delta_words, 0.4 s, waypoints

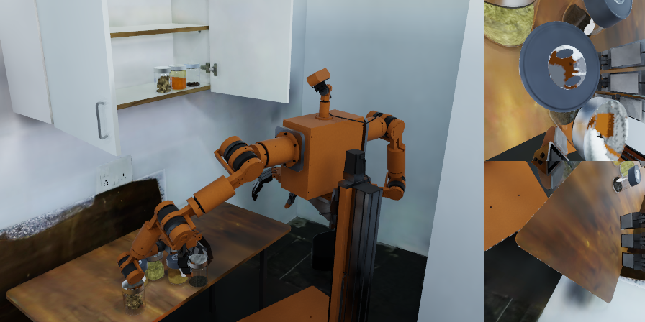R 187 963 2043, 0 98 -18, 62 -14 -77, 114, tips -129 -30 147, -224 -160 112, -204 -195 107, -176 -221 96. L -206 1056 1589, -1 98 -19, 7 19 98, 54, tips -129 53 135, -171 140 124, -118 141 128, -90 163 116. Base. Head 28 33. Camera 1128, 0 34 94, 100 0 0

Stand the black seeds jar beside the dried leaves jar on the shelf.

R right 0 tipaway 0t500500500i500500500m500500500r500500501 L right 3 up 72 near 1 tipnear 1 tipright 1 close 2t500500500i500500501m499501500r500500500 B500500500 E499500
